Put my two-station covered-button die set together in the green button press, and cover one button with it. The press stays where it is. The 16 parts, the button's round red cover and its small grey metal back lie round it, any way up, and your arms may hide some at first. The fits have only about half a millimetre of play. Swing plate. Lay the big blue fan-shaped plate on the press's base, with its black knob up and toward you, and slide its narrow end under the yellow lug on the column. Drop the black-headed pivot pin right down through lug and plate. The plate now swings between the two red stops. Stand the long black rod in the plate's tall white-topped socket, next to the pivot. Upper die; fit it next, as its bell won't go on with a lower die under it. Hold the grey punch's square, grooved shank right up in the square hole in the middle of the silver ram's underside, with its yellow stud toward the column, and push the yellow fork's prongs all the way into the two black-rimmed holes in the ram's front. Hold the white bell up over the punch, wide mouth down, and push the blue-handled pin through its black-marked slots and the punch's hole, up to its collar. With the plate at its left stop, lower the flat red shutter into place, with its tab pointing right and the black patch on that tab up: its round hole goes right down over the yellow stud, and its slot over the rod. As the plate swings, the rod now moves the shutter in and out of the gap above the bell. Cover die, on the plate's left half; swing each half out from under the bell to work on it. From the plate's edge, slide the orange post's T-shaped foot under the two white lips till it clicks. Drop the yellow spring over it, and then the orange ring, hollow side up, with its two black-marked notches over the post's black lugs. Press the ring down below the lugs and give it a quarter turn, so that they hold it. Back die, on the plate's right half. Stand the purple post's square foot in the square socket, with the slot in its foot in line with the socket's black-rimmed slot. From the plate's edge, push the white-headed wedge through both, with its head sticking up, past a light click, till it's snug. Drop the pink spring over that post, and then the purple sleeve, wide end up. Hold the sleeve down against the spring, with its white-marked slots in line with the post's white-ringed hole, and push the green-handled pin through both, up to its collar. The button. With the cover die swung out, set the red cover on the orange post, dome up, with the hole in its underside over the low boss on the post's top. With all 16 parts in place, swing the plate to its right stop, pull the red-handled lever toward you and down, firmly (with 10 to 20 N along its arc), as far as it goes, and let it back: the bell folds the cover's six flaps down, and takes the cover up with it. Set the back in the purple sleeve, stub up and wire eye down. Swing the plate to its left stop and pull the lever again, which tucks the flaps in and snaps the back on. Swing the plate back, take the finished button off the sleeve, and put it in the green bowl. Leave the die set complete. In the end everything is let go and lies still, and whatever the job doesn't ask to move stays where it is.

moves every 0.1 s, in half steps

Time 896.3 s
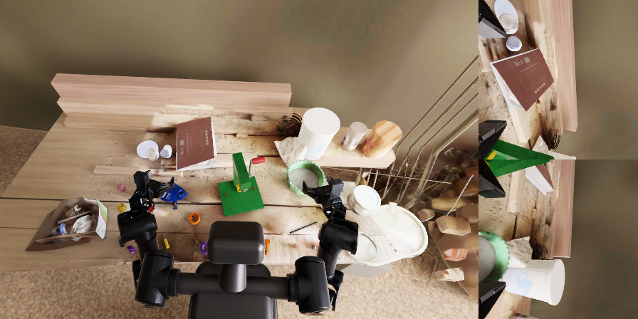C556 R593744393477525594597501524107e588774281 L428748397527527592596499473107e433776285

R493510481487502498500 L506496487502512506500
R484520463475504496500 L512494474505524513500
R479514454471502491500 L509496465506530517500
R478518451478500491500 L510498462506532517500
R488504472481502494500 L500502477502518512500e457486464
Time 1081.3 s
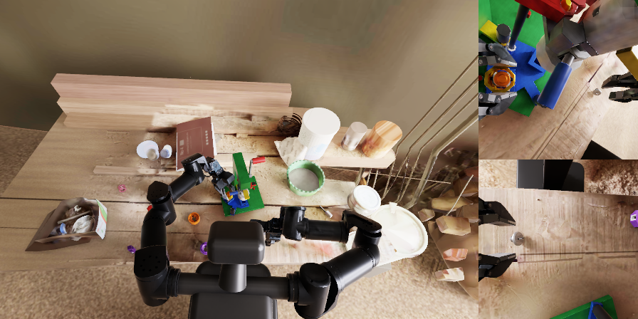C556 R543809342474596499501501600042e624728315 L500803395543581461431502428038e440734345

L500500500500500500515
L500500500500500500515
L500500500500500500512
hold
hold
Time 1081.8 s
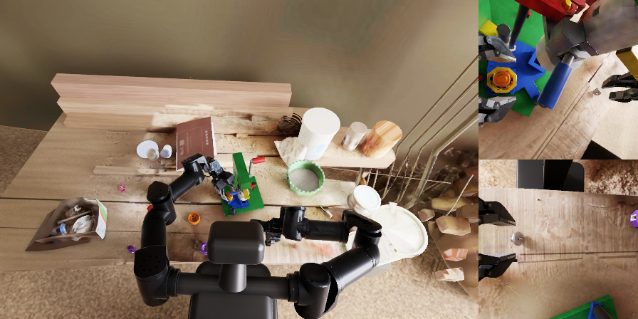C556 R543809342474596499501501600042e624728315 L500803395543581461431502428052e439734345

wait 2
L487476511
L472450523
L450454516499496496532
L435472498498492494532
L438490486497492497523
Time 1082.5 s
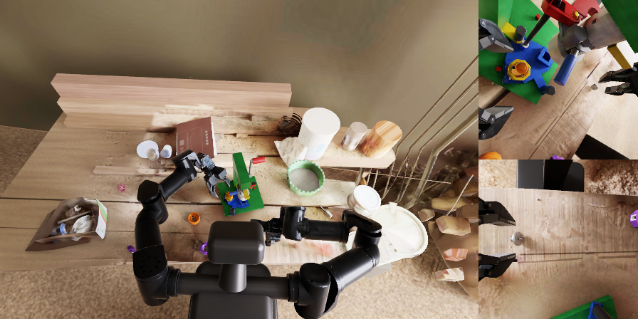C556 R543809342474596499501501600042e624728315 L490796396545580461433502426080e430732344

L443502478497492497506
L445508471496492495500
L433514467496492495500
L435514466496492495500
L435514466494492496500
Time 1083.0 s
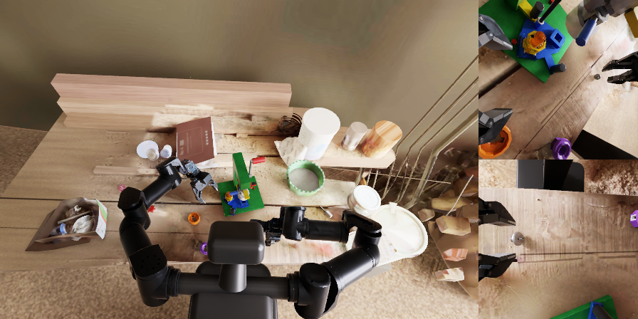C556 R543809342474596499501501600042e624728315 L475799389551577461438502422084e415733336

L435512466494490496500
L435512466496490495500
L434514464496492495500
L435514466496492495500
L435514466496490495500
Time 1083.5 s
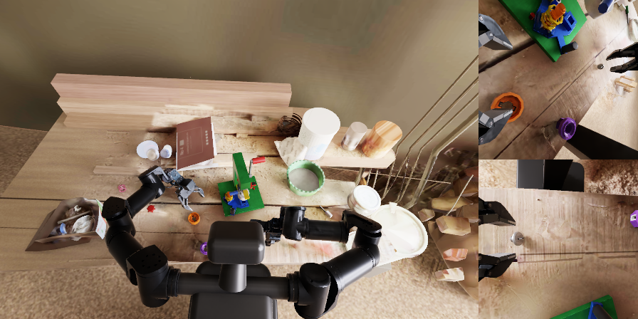C556 R543809342474596499501501600042e624728315 L459802380557573463444501417084e403733327

L440514469497490497500
L449514472495492498500
L462510478497494497500
L482516481
L496518484
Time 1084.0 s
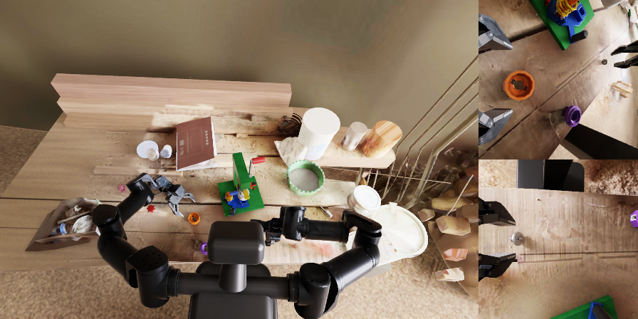C556 R543809342474596499501501600042e624728315 L450806374560572464449500414084e397733321

L505518483499500498500
L503516486
L502514489
L501512491498498501500
L501512491
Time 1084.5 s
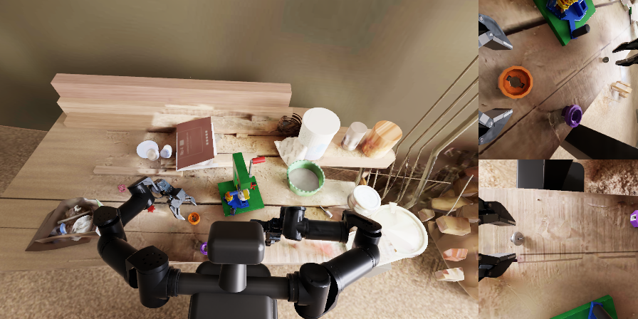C556 R543809342474596499501501600042e624728315 L451810372561571464449500414084e397734320

L501510491
L501510491
L500508494
L499504496
hold
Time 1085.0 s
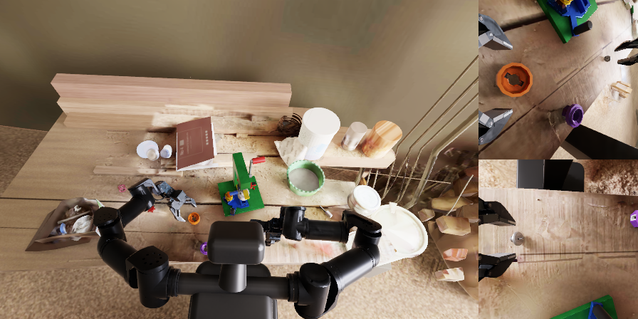C556 R543809342474596499501501600042e624728315 L451811370561571464449500414084e397735319

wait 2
L507510495
L516518490
L519520487
L512510491
L509508495
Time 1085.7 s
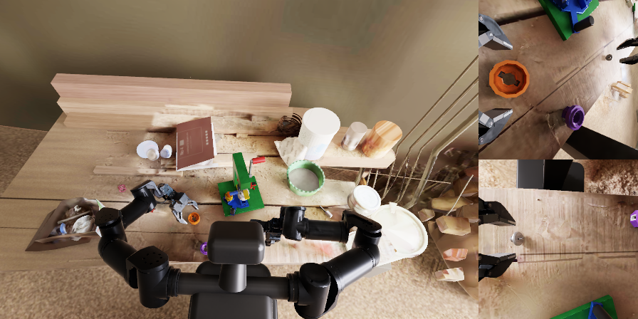C556 R543809342474596499501501600042e624728315 L454814369561571464449500414084e398736319

L509510497
L511512494
L511510494
L509510495
L511510494
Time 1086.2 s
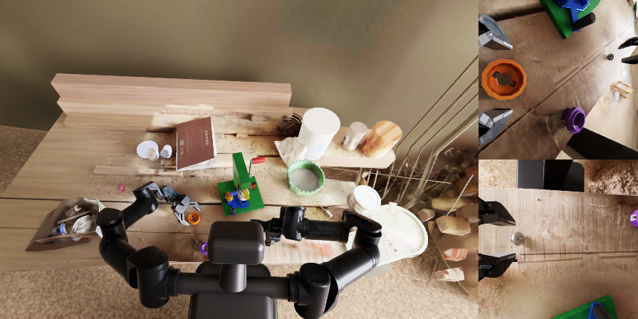C556 R543809342474596499501501600042e624728315 L456817368561571464449500414084e398737319

L507508495
L504504499499500498460
L502500499499500498460
L502500499500500500470
L503500501500500500487
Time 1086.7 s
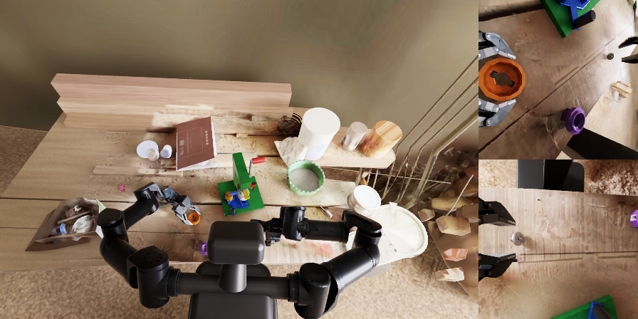C556 R543809342474596499501501600042e624728315 L457817367561571464449500414058e399738319

L501500502500500500487
L501498502500498500487
hold
hold
hold
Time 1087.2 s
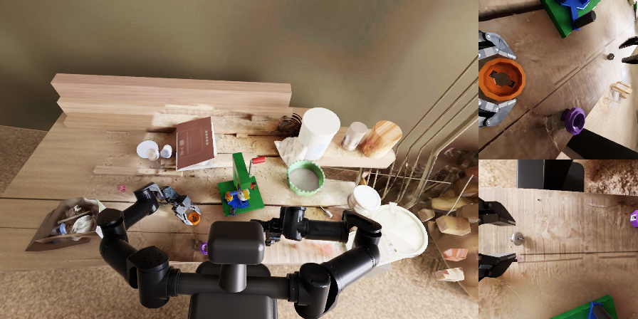C556 R543809342474596499501501600042e624728315 L457817367561571464450500414058e398737319

hold
L503470503
L506440504
L532424524502496499490
L558426543502492499490
L568438546502492499490
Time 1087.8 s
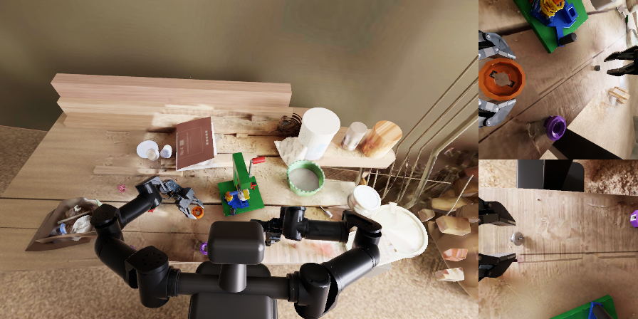C556 R543809342474596499501501600042e624728315 L464804372562571467454499411058e396732320

L564452541502492499490
L560458538502492499490
L539472524
L539476526501496497490e517508513
L548480534500492500490
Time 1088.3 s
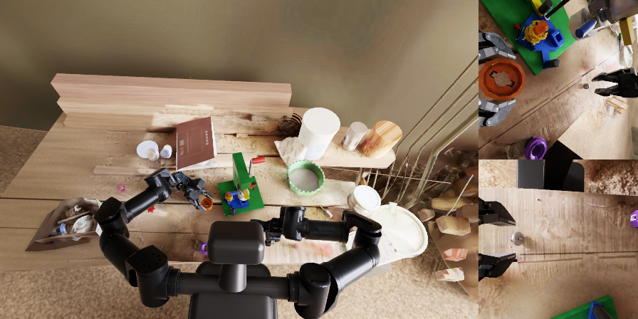C556 R543809342474596499501501600042e624728315 L476797380564571471460499408058e400732324

L565474538501490497490
L541482525
L541486525500496500490
L551492535500492500490
L562488537502492499490
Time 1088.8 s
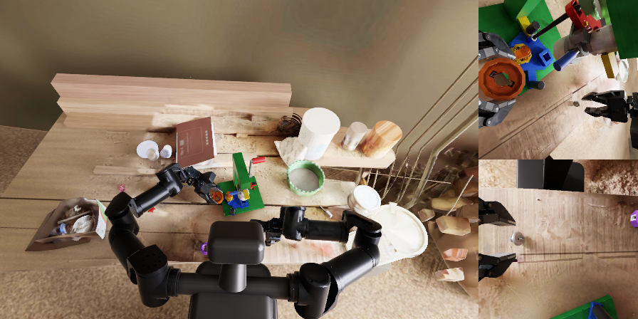C556 R543809342474596499501501600042e624728315 L488794387567571476467499406058e407733330

L542492527500494500490
L534492524500496500490
L529496521500494500490
L528494520
L523496515
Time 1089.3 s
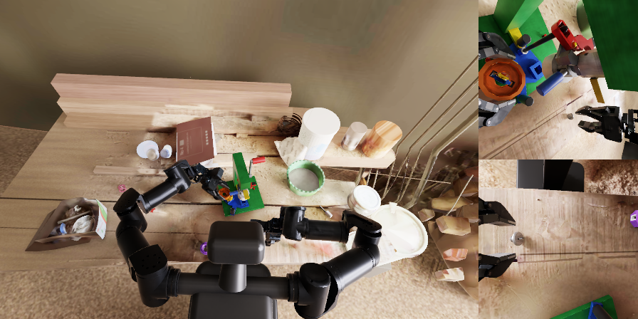C556 R543809342474596499501501600042e624728315 L496793392567571478471499404058e413734334

L518496515500498500490
L515498512
L512498510502496499490e509510501
L512496509e509510501
L515498505
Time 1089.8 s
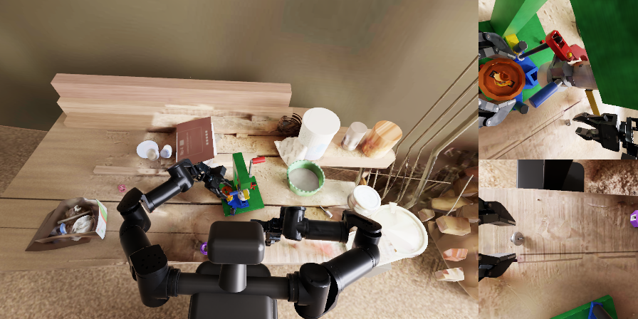C556 R543809342474596499501501600042e624728315 L499793395568571480473499404058e415735336

L515498507
L508500505
L501498504
hold
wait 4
L502502499500498500490
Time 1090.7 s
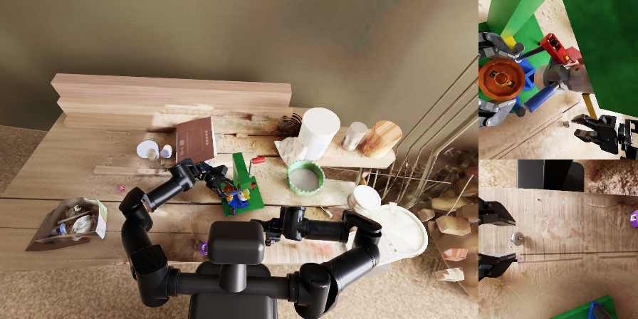C556 R543809342474596499501501600042e624728315 L500793396568571481473499404058e417735336

L503502501
L502506499
L500510500
L499514498
L501514497
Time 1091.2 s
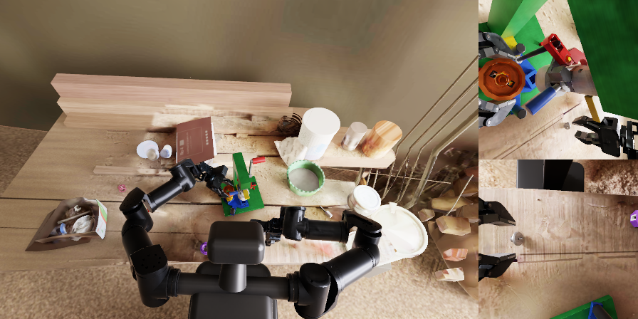C556 R543809342474596499501501600042e624728315 L500794396568571481474500404058e417736336

L502516499
L502518499
L500514500
L497516499
L499516498
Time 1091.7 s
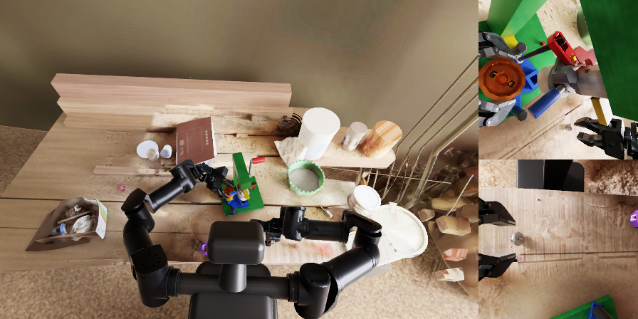C556 R543809342474596499501501600042e624728315 L501797396568571481474500404058e418737336

L499516498
L499514498
L499516498
L499516498
L499516498
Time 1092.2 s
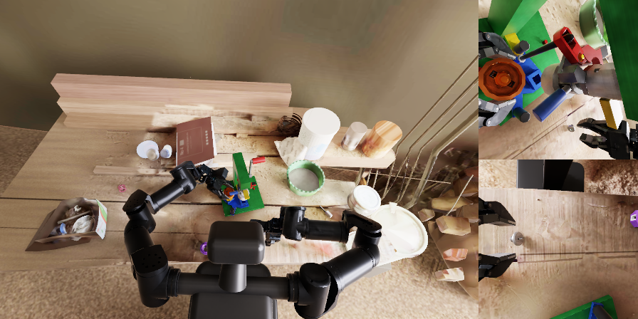C556 R543809342474596499501501600042e624728315 L501800396568571481474500404058e419738336

L499516498
L499514498
L499510498
L499508498
L499508498
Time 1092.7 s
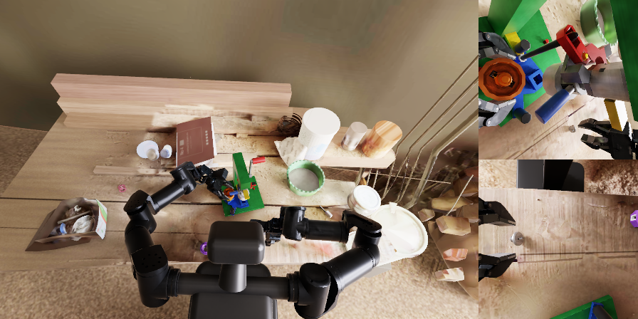C556 R543809342474596499501501600042e624728315 L501801396568570481474500404058e419739336

L499506498
L499504498
L499504498
L499504498
L499504498
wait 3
L500502500501484502490
L501502502501468502490
L500496500500462500490
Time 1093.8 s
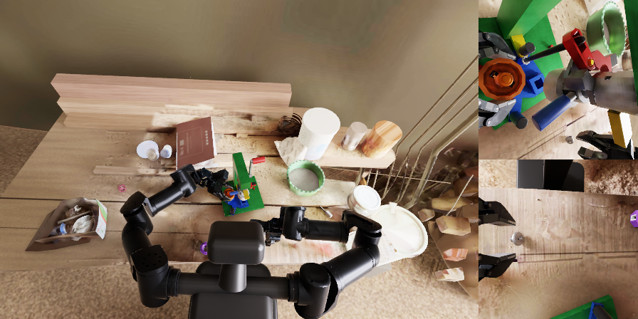C556 R543809342474596499501501600042e624728315 L501802396569572492489499401058e416739333

L498496501499462498490
L498494501501462497490
L498496501500462500490
L498496501500462500490
L498496501501462497490
